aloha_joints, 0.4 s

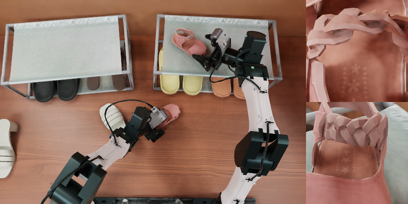R joints -6 127 111 -21 -55 -36, 579 -173 231, 54 77 -34, 83 -56 6, 92. L joints -33 106 48 9 13 17, 341 -9 27, 41 -53 -74, -80 -60 -1, 91. Camera 152 6 969, 28 0 -96, 1 -100 0
[-0.570, 1.857, 0.829, 0.156, 0.227, 0.293, 0.98, -0.097, 2.223, 1.938, -0.365, -0.960, -0.621, 0.99]

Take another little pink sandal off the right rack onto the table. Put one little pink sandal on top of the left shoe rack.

[-0.567, 1.889, 0.833, 0.164, 0.242, 0.309, 0.98, -0.080, 2.252, 1.917, -0.363, -0.938, -0.600, 0.99]
